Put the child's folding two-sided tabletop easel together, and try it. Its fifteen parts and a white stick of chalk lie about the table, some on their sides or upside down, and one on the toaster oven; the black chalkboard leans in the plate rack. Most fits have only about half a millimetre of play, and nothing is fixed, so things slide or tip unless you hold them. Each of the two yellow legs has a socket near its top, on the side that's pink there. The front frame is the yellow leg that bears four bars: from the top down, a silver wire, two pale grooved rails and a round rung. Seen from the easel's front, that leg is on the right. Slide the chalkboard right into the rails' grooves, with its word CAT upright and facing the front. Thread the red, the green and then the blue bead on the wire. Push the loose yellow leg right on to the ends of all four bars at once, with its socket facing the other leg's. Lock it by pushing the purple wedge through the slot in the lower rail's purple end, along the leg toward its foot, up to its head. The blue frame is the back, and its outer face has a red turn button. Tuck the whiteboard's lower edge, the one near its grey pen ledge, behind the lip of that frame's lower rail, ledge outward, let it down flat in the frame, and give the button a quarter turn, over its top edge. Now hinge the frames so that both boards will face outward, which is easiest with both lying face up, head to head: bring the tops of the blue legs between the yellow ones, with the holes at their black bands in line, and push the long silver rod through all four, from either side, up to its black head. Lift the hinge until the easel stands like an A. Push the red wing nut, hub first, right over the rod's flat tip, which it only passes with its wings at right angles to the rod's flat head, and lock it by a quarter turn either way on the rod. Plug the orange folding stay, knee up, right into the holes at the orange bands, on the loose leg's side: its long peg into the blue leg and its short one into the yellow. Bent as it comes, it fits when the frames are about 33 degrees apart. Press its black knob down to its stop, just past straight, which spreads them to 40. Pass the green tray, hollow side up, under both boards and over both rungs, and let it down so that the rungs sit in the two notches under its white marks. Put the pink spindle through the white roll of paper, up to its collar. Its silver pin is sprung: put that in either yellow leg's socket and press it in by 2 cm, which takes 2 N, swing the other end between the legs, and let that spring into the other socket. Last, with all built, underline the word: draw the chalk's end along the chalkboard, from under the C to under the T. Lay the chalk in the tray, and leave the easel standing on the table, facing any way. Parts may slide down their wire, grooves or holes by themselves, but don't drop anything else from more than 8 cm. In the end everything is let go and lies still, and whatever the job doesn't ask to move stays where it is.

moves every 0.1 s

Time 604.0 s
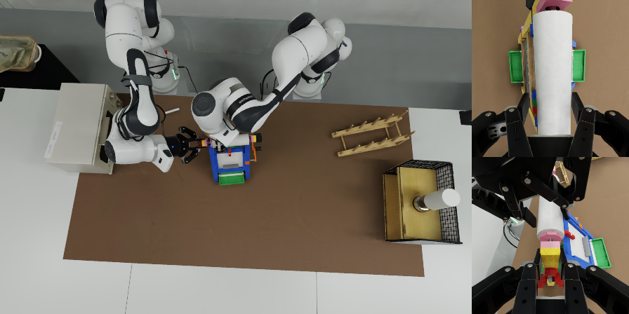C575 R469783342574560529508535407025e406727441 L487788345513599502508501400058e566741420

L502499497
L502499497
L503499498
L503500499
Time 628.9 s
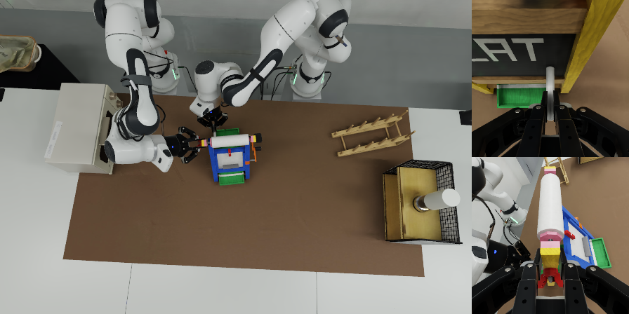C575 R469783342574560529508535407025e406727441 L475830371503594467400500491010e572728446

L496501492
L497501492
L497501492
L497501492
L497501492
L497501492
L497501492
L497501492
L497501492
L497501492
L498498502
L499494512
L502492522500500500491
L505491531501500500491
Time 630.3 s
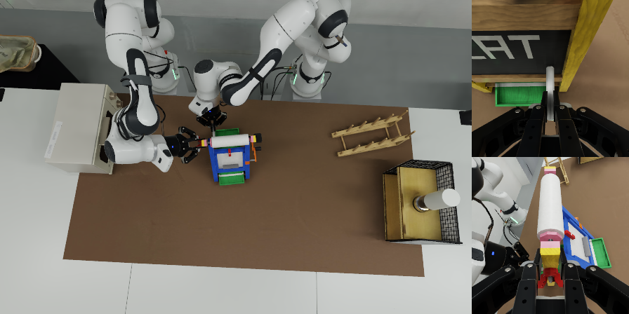C575 R469783342574560529508535407025e406727441 L473829373503594466400500491010e572728447

L516499533506499501491
L528508532511499501491
L538517526514499500491
L542521520516500501491
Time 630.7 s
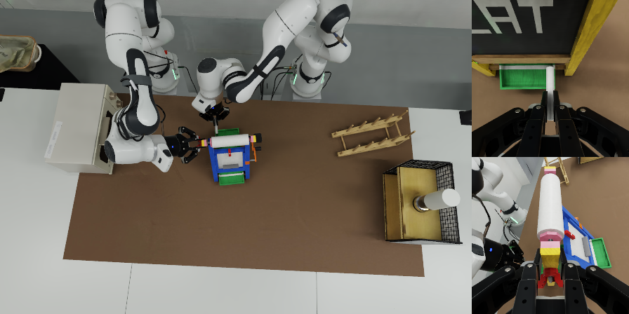C575 R469783342574560529508535407025e406727441 L476831380502597474400500491010e573727450

L540523515515500501491
L535522512513500502491
L526517511509501502491
L517515509505501502491
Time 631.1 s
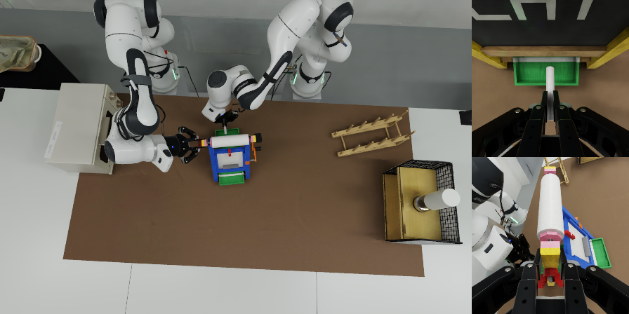C575 R469783342574560529508535407025e406727441 L486839382503599489401502490010e575726450

L511514507502501503491
L507513505502500503491
L506511505501500503491
L505510503501500503491
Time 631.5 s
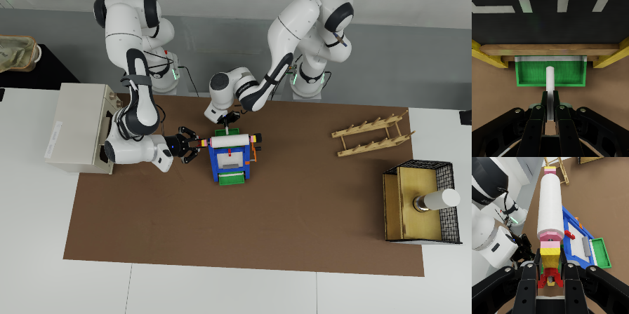C575 R469783342574560529508535407025e406727441 L488842382503599490400502490010e575726450

L504511502
L504512502
L503512501
L503513501
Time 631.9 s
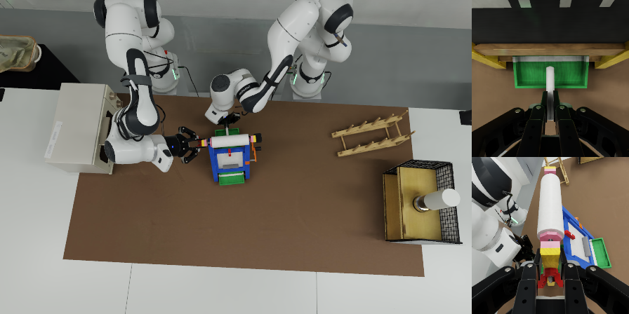C575 R469783342574560529508535407025e406727441 L488845382502600491400501490010e574726449

L503510501
L504507501
L504504500
L505503500
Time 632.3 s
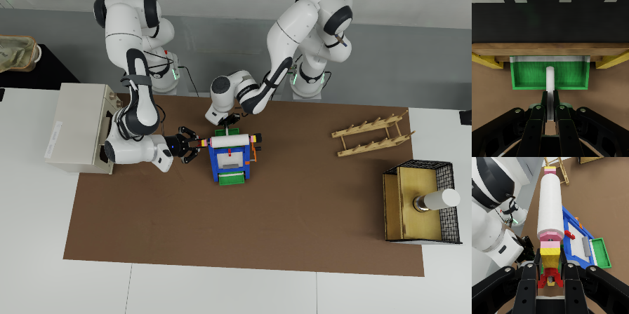C575 R469783342574560529508535407025e406727441 L487846382502600492400501490010e574727447

L505502500
L505502501
L505502501
L504500502
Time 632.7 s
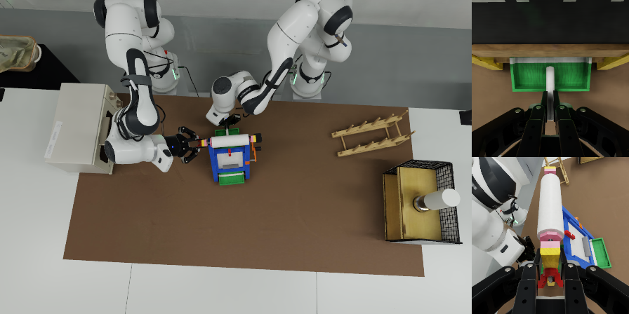C575 R469783342574560529508535407025e406727441 L488847382501600491400500490010e574727448

L503498502
L502497502
L501496502
L500498501
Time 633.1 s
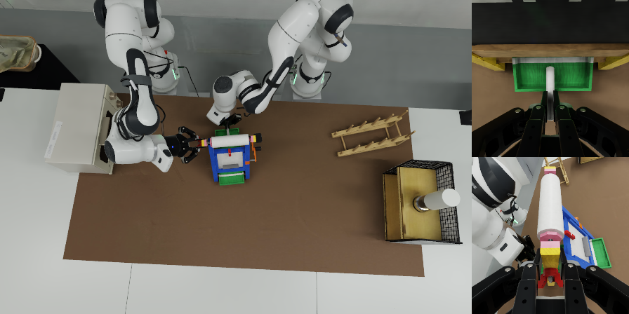C575 R469783342574560529508535407025e406727441 L489847382501600490400500491010e575726449

L500499501
hold
L500502495499500500491
L500503489497500499491
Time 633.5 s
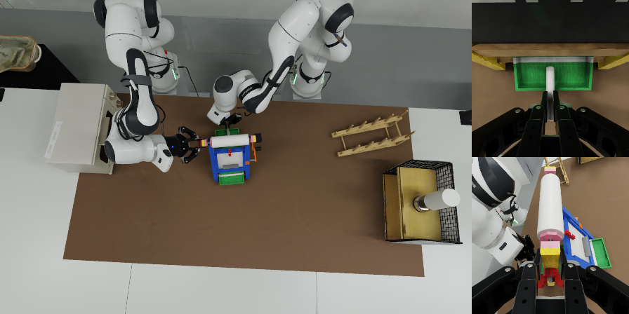C575 R469783342574560529508535407025e406727441 L489846382500600490400499490010e575726449

L501504484495500499491
L501505481493500499491
L500507479492500498491
L500508479491499498491
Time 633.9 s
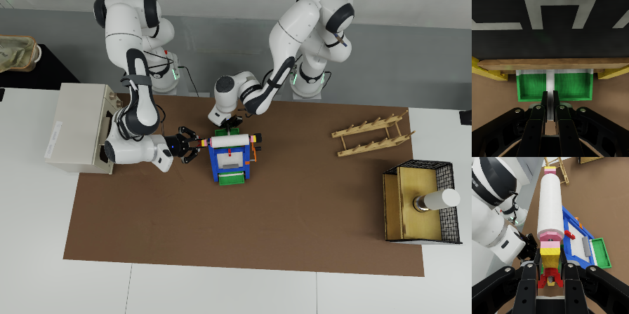C575 R469783342574560529508535407025e406727441 L490846378501599485400499492010e575726449

L498509479491499498491
L498509481491499499491
L497508485493499499491
L497509487492499499491
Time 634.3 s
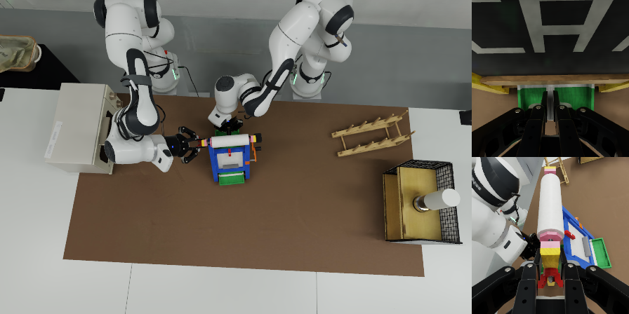C575 R469783342574560529508535407025e406727441 L491847374501598478400500492010e575727447

L496509488490499499491
L496508491491498499491
L495509495489498499491
L494509497487499499491
